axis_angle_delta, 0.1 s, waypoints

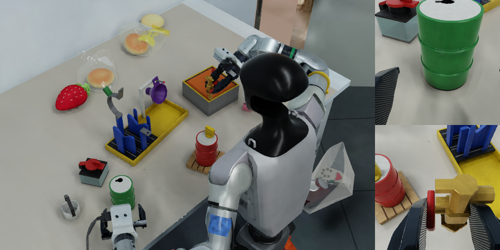R 306 -101 176, 13 84 -53, 99 -16 -1, 30. L 202 314 64, 81 -55 -21, -56 -83 1, 81. Camera -424 649 1089, 52 -47 -72, -67 -74 0

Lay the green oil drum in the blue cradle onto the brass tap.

right position: 0.0 0.0 0.0; rotation: 0.48 -0.73 0.49 0.3; gripper: 1.9
left position: 1.5 -1.1 -1.3; rotation: -0.69 0.72 0.06 0.3; gripper: 8.2
